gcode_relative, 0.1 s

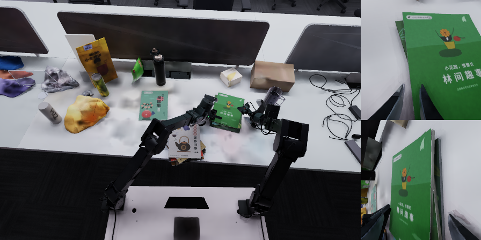R 490 -310 45, 66 51 -56, -17 -62 -76, 85. L 513 -141 25, 65 -46 -60, -47 -87 16, 22. Camera -166 26 978, 54 1 -84, 3 -100 1

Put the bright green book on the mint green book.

T1 G91 G1 X-0.4 Y0.4 Z-1.5 A-0.6 B0.3 C-0.2 S85.2
T2 G91 G1 X-0.8 Y-2.5 Z0.4 A0.0 B0.0 C0.0 S21.7
